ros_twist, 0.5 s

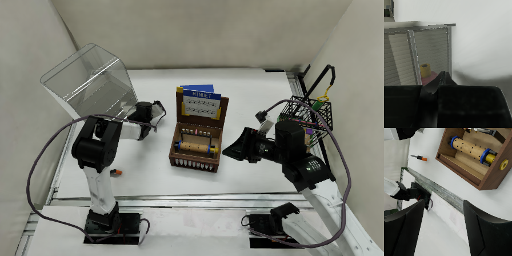R 199 -119 244, 49 73 -48, 25 -64 -72, 56. L 477 300 29, 77 34 -54, -35 -48 -80, 0. Camera -80 2 882, 50 1 -87, 1 -100 -1

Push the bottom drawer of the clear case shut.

right_twist: {linear: {x: 0.000, y: -0.001, z: 0.000}, angular: {x: 0.00, y: 0.00, z: -0.01}}
right_gripper: {position: 0.056}
left_twist: {linear: {x: -0.001, y: -0.003, z: -0.006}, angular: {x: 0.00, y: 0.02, z: -0.01}}
left_gripper: {position: 0.000}
